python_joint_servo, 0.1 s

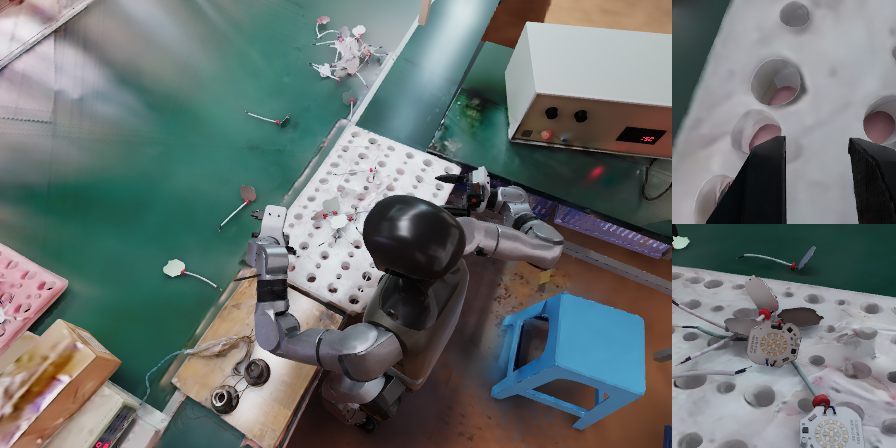R joints 61 -38 -33 0 76 -33 78, 82 -306 179, 90 43 -3, 43 -90 0, 82. L joints -68 27 -35 3 -22 73 -42, 344 -18 110, 27 -59 -76, -90 -43 1, 17. Camera -50 303 983, 30 -42 -86, -81 -58 0
right.servo_j([1.060, -0.664, -0.573, -0.007, 1.327, -0.569, 1.357])
right.gripper.move(0.082)
left.servo_j([-1.183, 0.479, -0.604, 0.055, -0.386, 1.275, -0.726])
left.gripper.move(0.017)

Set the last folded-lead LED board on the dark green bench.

left.servo_j([-1.268, 0.468, -0.716, 0.030, -0.404, 1.258, -0.829])
left.gripper.move(0.013)
